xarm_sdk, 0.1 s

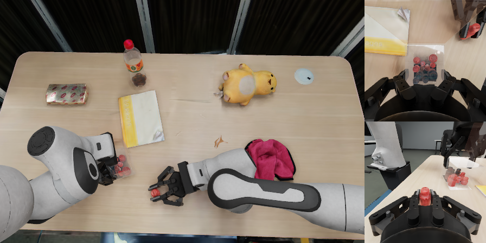R 285 39 32, -31 87 -38, 94 33 0, 25. L 365 189 62, 7 -19 -98, -94 -33 0, 80. Camera 189 -66 904, 38 3 -93, 5 -100 -1
right.set_servo_cartesian([285.1, 39.3, 31.5, -179.8, -67.8, 109.2])
right.set_gripper_position(253)
left.set_servo_cartesian([365.1, 189.3, 62.0, -179.8, -11.6, -70.6])
left.set_gripper_position(801)

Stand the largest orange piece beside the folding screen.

right.set_servo_cartesian([285.2, 39.2, 31.5, -180.2, -67.8, 109.7])
right.set_gripper_position(51)
left.set_servo_cartesian([365.1, 189.3, 62.0, -179.9, -11.7, -70.6])
left.set_gripper_position(401)
